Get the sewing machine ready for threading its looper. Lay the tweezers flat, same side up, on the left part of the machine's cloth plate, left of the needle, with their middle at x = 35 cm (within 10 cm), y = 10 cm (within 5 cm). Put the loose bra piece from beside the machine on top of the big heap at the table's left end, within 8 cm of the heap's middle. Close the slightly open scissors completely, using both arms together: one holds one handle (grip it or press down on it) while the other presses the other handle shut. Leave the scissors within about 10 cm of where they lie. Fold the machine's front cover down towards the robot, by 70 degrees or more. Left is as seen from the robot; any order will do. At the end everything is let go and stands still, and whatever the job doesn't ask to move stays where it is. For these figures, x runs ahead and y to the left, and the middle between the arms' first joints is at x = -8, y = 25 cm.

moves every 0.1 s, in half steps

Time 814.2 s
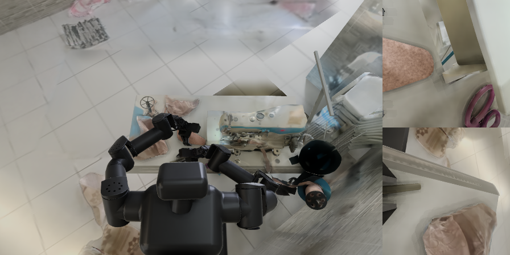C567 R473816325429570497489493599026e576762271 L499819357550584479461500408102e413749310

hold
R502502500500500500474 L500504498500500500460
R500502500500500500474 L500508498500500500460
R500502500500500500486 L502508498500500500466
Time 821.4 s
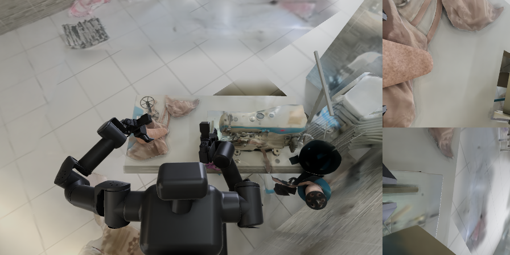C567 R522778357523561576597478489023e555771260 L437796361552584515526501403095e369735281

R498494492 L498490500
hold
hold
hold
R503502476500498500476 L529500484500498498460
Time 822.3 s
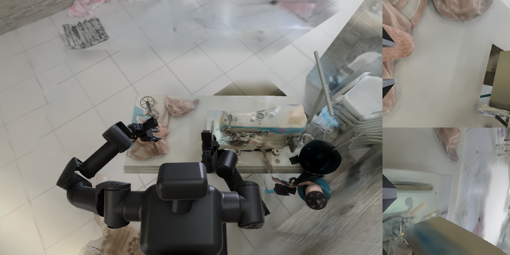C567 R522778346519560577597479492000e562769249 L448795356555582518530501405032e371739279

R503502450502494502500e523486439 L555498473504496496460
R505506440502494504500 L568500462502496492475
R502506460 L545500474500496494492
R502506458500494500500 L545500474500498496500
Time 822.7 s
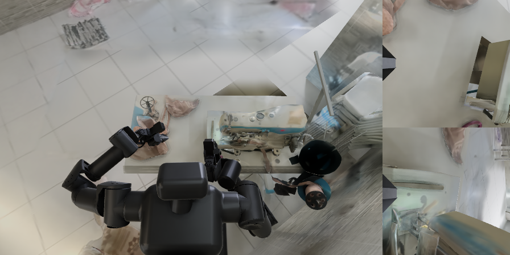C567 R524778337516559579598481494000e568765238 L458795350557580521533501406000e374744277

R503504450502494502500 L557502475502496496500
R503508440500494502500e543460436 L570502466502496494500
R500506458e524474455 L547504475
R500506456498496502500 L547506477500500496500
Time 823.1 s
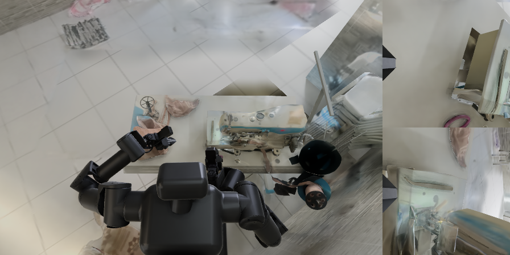C567 R524779328513558580598482497000e576758229 L469795345558578524536502407000e380750277

R505502450502494502500 L557510477500496496500
R503508438500492502500 L570510468500498494500
R500508456 L547506479
R502514458498494502500 L545510482500498498500
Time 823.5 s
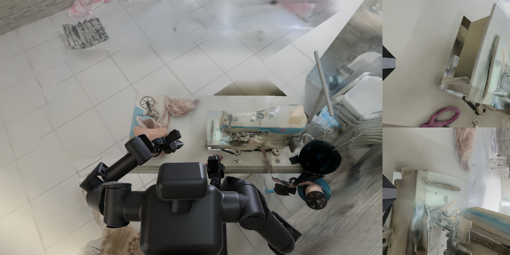C567 R525779319509557582599484500000e586748222 L480797341560576525537501407000e387756277

R505514454500492504500 L557514481502496498500
R507522440498490504500 L573514472500498496500
R506518458498492502500 L547512481
R508532466494490502500 L545512482500498496500
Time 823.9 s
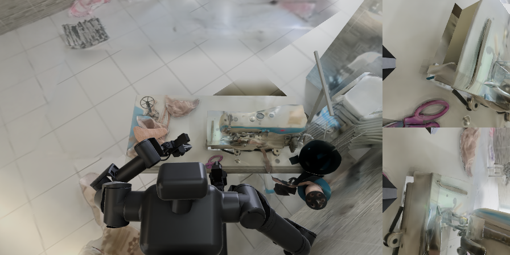C567 R526782311502557582599487506000e596736219 L492799338561575527539501408000e396762276

R514540471496488506500 L555516483
R520550467496484504500 L571518472498498496500
R515536477496490500500e533462520 L545512482
R515538487494490502500 L545514482
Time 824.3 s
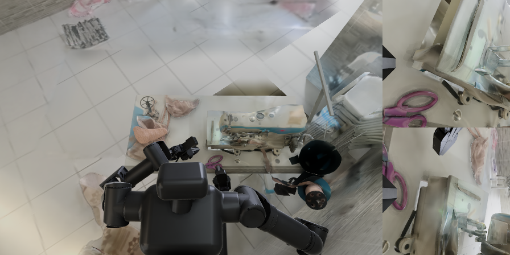C567 R529790306493558581599492515000e603727223 L503801334562573528541500409000e404766275

R514546493496486506500 L557516483502498498500
R522554491496486504500 L567514476
R516540493496490502500 L545514480500498498500
R514532495496492500500 L537512484
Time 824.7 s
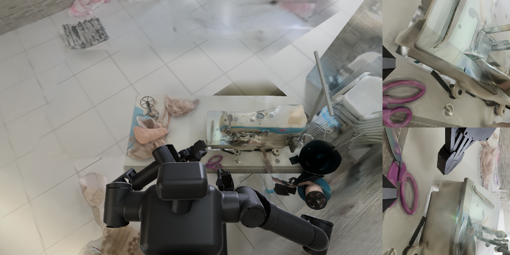C567 R532798305484560578597496523000e607723226 L513804331563572530542501409000e412769274

R512528497496492502500 L535512486
R512528497498492502500 L533508486500498498500
R510522497498494502500 L526508491
R510518495498494502500 L522508491e508500506
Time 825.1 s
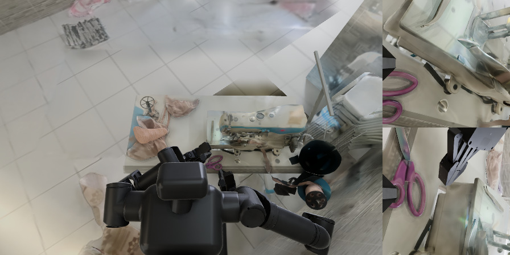C567 R533803304478561576596499529000e608722228 L520805329563571530543500410000e417770273

R506514498 L518506493e504498508
R506514498498498500500e498500494 L512504497
R504510500 L512502497
R506510500498498500500 L510502497
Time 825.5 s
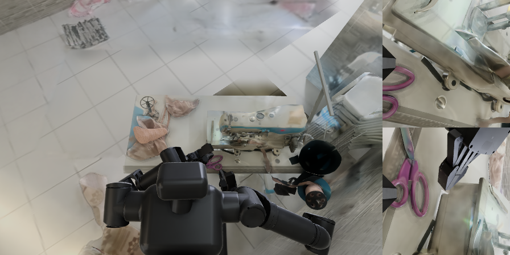C567 R534805304476561575595500530000e608721228 L522806328563571530543500410000e418770274

R504510498 L510502499
R504508500500496500500 L510504499500498498500
R502508500 L508502500
R502504500 L504504498e496498506
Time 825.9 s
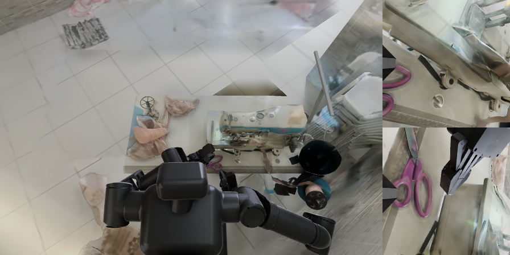C567 R535807304475562574595500532000e608721228 L524806327564571530543499410000e420770274

Le494498508
hold
hold
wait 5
R500504502 L500502500
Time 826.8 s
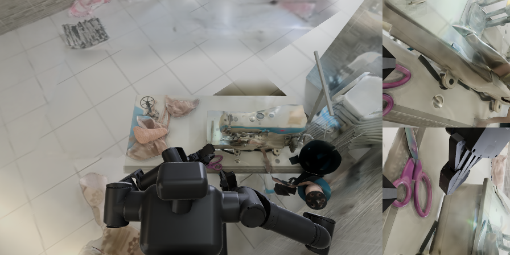C567 R535807304475562575595500532000e608722228 L524806328564571531544500410000e419770275

R498508504 L502506502
R498510504 L504508502500502500500
R498508504 L504506500
R498508504 L504506500
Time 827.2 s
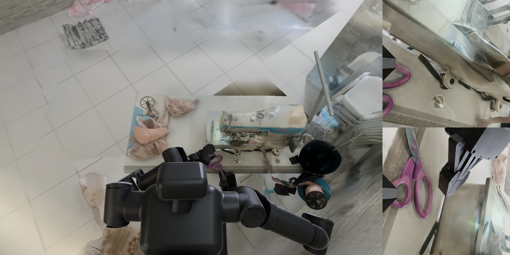C567 R534808305475562575595500532000e607723227 L525808328564571530543500410000e419770275

R498508504 L504508502
R498508506 L506508502500502500500e497496514
R498506504 L506504500e495494516
R498506504 L502506504
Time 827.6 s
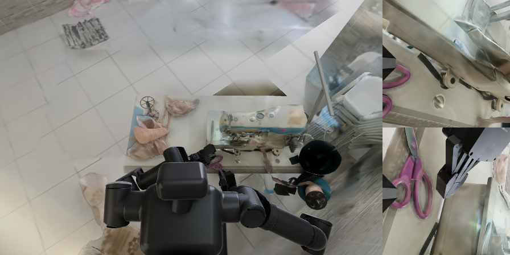C567 R534810306475562575595500532000e606725227 L526809328564571530542500409000e419769277

R496508504 L504508502
R496510506 L504508502500502500500
R498508504 L504504502
R500508504 L504504502
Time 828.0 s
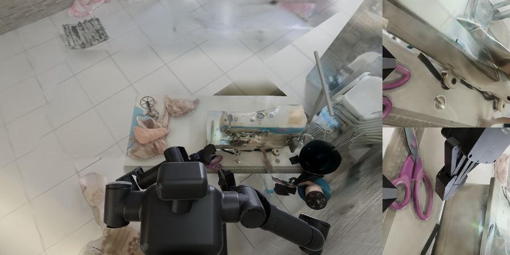C567 R533811307475562575595500532000e605727226 L526811328564571529542500409000e419769278

R498508502 L504506500
R498510502 L504506500
R498508502 L504504500e497496512
R500508502 L504504500e495496512
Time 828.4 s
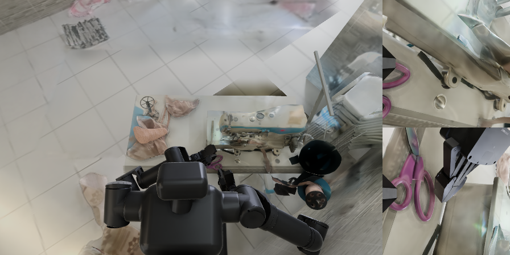C567 R533813307475562575595500532000e604728226 L527812328564571529542499409000e418769278

R500508500 L498506502
R500510500 L500506500
R500508500 L500504500
L500504500
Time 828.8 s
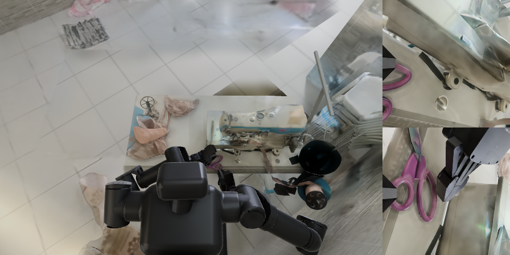C567 R533815307475562575595500532000e603729225 L527813328564571529542500409000e418769279

L500506500
L500508500
L500508498
L500506498
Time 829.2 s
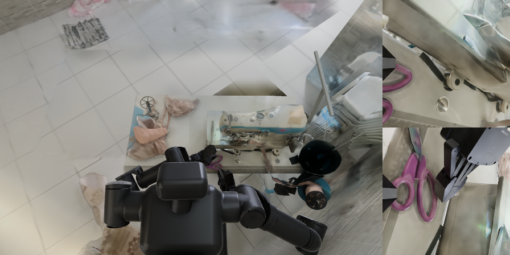C567 R533815307475562575595500532000e603730225 L527814329564571529542500409000e418769279

L500506498e495496510
L500508498e495496510
L498510500
L496514498
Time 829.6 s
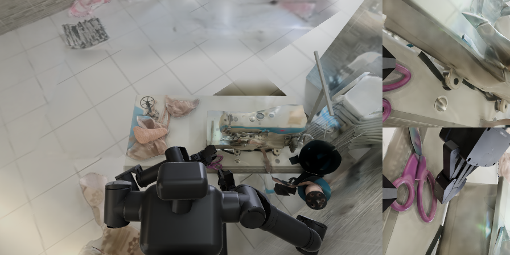C567 R533815307475562575595500532000e603730225 L528814329565570529542500409000e417768280

L500500500500500500500
L500500500
hold
hold
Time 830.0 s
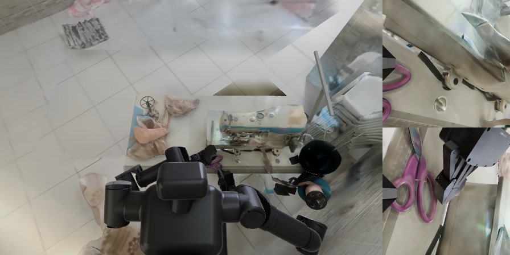C567 R533815307475562575595500532000e603730225 L528814329565570530542500409000e417768280

L500506500
L500508500
L498508500
L498508498
L498508498
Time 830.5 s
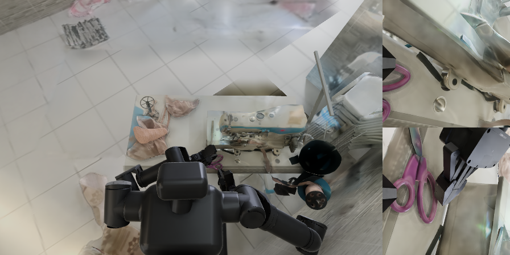C567 R533815307475562575595500532000e603730225 L528814329566569530542500409000e417768280

L496506498
L496506496
L496508496
L498506498
L498506498
R498500504 L496506498
R498500508 L496506498
R498500508 L498506498
R500500508 L498506498
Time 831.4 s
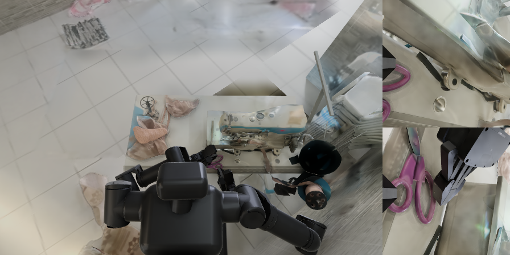C567 R533815308475562575595500532000e603730225 L528814329566569530542500409000e417768280

R500500508 L496506498
R500500508 L496506498
R500498508 L498506498
R500498508 L496506498
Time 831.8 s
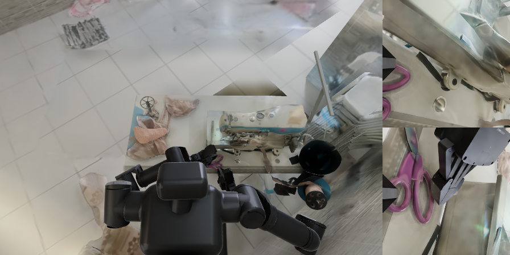C567 R533815309475562574595500532000e603731226 L528814329566569530542500409000e417768280

R501498510 L496506498
R501498510 L498506498
R501498510 L498506498
R500500500 L496506496
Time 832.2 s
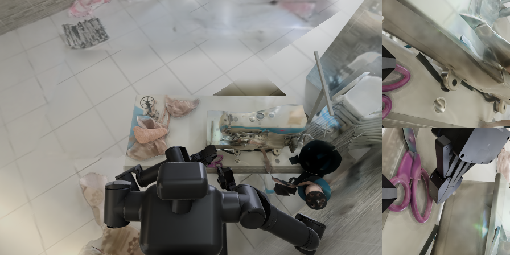C567 R533815311475562574595500532000e603731226 L528814329566569530542500409000e417768280

R500500500 L498506496
L498506496
L498506494
R500500502 L498506494
R500500506 L498506496
R500500506 L498506496
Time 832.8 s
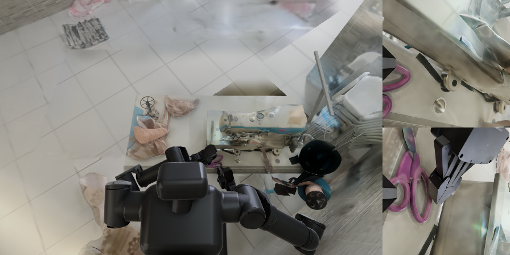C567 R533815311475562575595500532000e603732226 L528814330565569530542500409000e417768280

L498506494
L498506494
L498506494
L498506494
L498506494
L498506494
L498506494
R502496494 L498494494
R501490488 L498482494
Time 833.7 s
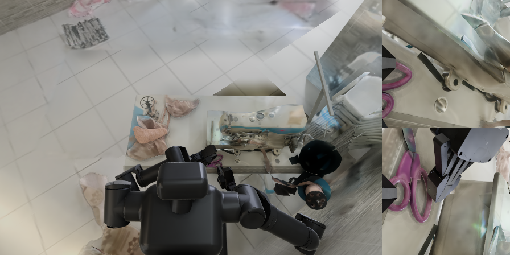C567 R533814311475562575595500532000e603731226 L527814329565570529541500409000e417768280

R501482486 L478464495
R499474488 L460448500
R500478492 L462458502
R502480496500498500500 L456472504
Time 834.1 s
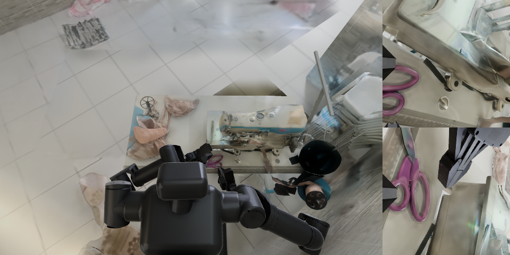C567 R533810309475562575595500532000e606727228 L520807328564571529541500409000e411767280

R506478498500496500500 L440480503
R508476498502494502500 L432482506
R512472499502490502500 L445480521503508486500
R518468499502488502500 L456478536507514476500
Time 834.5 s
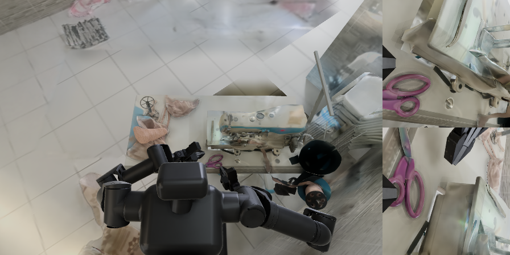C567 R535805309470560574593501537000e611719234 L508804331571565527537498407000e398762278

R518464501504486502500 L469488550511514475500
R518468499502486500500 L493488546510516471500
R518468499502486500500e529430621 L500492544508518471500
R516468497502486502500e507430708 L500494544509518473500
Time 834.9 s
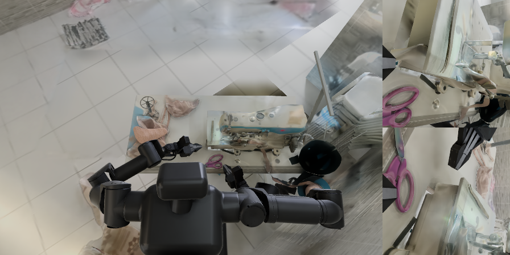C567 R540796311463557574590500544000e616706254 L506801340586547520524497403000e391758280

R522472499502484500500 L503492546509516473500
R503476490500480504500e479452621 L506490546508518471500
R520476495502486500500e480454577 L514492539507518474500
R518476499502488500500 L520496533505516478500
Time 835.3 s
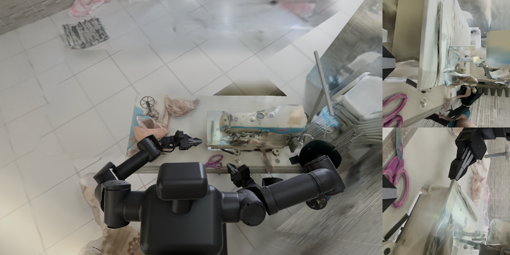C567 R543790310454555570584501554000e614695278 L508801347595529509509499400000e397760283

R514482501502492500500 L519494523505512484500
R510486501502494498500 L517496513503508490500
R508488502500494500500 L518496505502506492500
R508490502 L520494501502506494500
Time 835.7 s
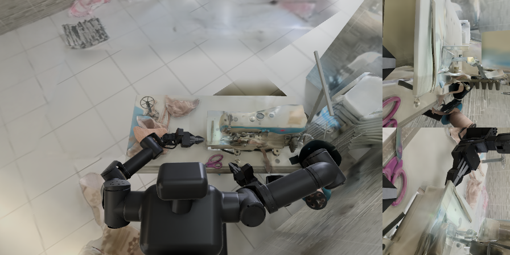C567 R545787310451554569582501557000e612691282 L511801349597522503504499400000e404762287

R508492502502498500500 L516494501502506494500
R504492502502496500500 L514492501502506494500
R504494502 L514494501
R506494502 L514494501502504496500
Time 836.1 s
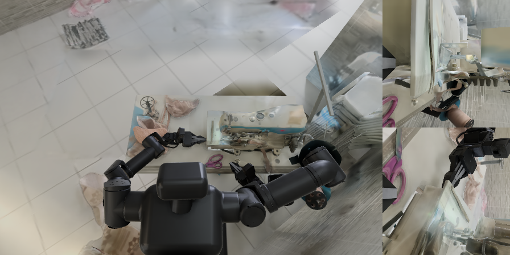C567 R546786310450553568581501559000e611689283 L514801349598520500500500400000e407762288

R506494500500498500500 L514492499502506494500
R502496500 L510494501
L506492502
L504492500
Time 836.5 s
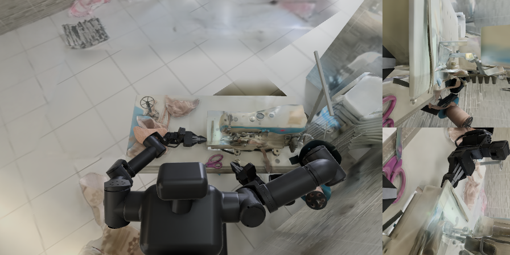C567 R546785311449553568580501560000e611688284 L515801349598519498498500400000e409763289

L504492500
L504492500
L504490500
L502492500
L502496500
hold
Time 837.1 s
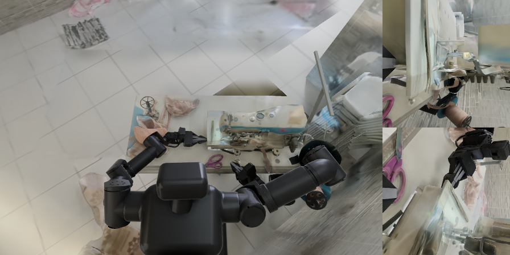C567 R546785311449553568580501560000e611688284 L515800349598518498498500400000e409763289

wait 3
L504498502
L510496503
L508496502
L506500502
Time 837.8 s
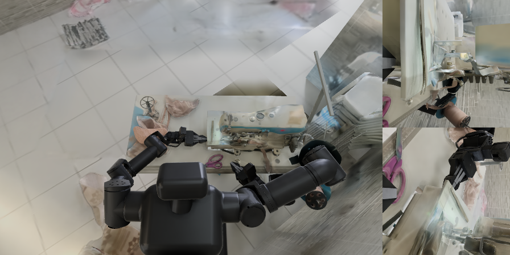C567 R546785311449553568580501560000e611688284 L516800349598518498498500400000e410763289

L506502500
L508502500
L506502500
L506502502
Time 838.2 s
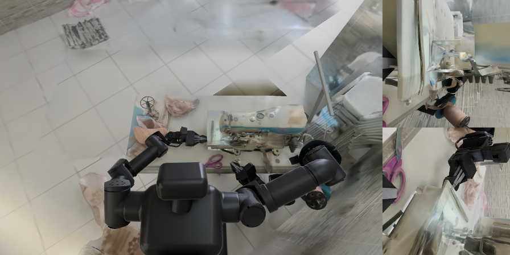C567 R546785311449553568580501560000e611688284 L518799349598517498498500400000e411763290

L506502502
L508504500
L508504500
L508502500
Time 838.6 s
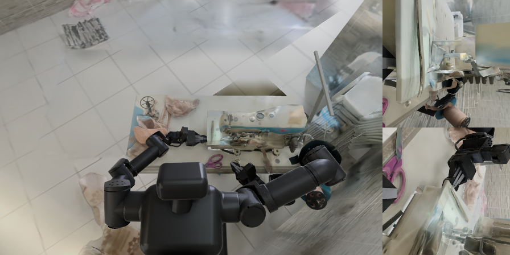C567 R546785311449553568580501560000e611688284 L518800349598518498498500400000e411763290

L500500500
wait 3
L501500490
L501500480
L500500472
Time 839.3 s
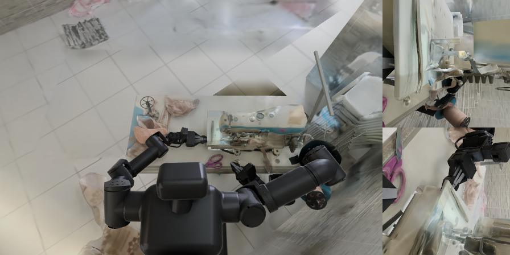C567 R546785311449553568580501560000e611688284 L518799348598518498498501400000e410763289

L500498470
L500496468
L500494466
L502498462
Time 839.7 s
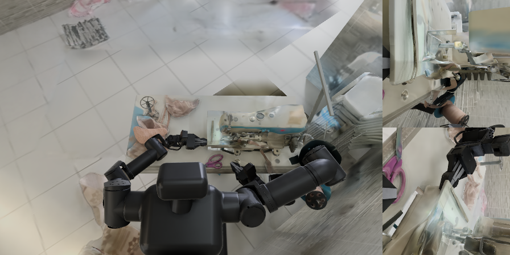C567 R546785311449553568580501560000e611688284 L518797344598518500500501400000e406763286

L502504458
L503504450
L507504444498506498500
L507508454
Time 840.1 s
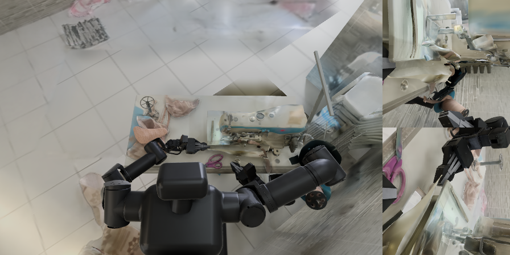C567 R546785311449553568580501560000e611688284 L519797336598517499498501400000e404763283

L504508466
L501508478
L501510482
L501512484
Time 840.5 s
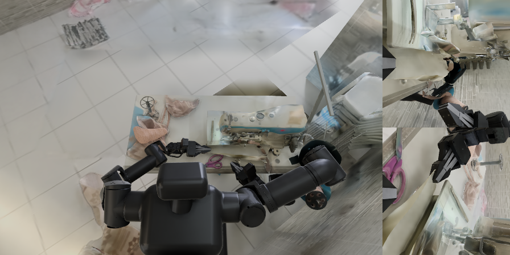C567 R546785311449553568580501560000e611688284 L519798333599517498498501400000e403764281

L501514482
L499512484
L499510484
L499510484
